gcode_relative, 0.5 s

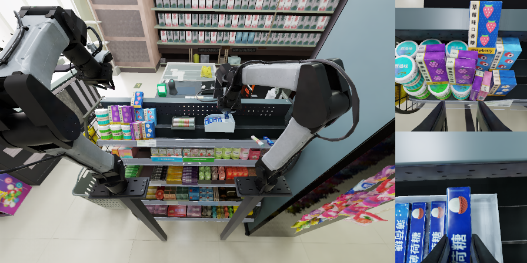R 316 -165 135, 40 -4 -92, -5 -100 2, 19. L 276 323 288, 47 1 -88, 0 -100 -1, 26. Camera -246 -11 559, 71 -2 -71, -2 -100 1

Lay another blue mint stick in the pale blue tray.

T1 G91 G1 X-8.9 Y0.7 Z-10.7 A0.0 B0.2 C0.0 S0.0
T2 G91 G1 X0.0 Y0.0 Z0.0 A0.0 B0.0 C0.0 S25.5
